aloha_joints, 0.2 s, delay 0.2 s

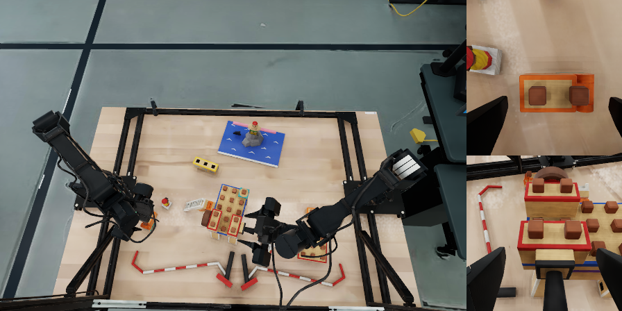R joints 33 98 66 -8 39 27, -150 -17 185, 21 84 -51, 97 -24 1, 69. L joints -45 51 28 -53 -7 -28, -98 332 66, -8 -25 -97, -95 30 0, 79. Camera -307 13 1034, 42 1 -91, 2 -100 0
[-0.784, 0.892, 0.486, -0.931, -0.127, -0.481, 0.99, 0.574, 1.714, 1.151, -0.142, 0.679, 0.472, 0.86]

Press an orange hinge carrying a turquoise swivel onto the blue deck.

[-0.771, 0.919, 0.447, -0.864, -0.125, -0.469, 1.00, 0.574, 1.714, 1.151, -0.142, 0.679, 0.472, 0.85]
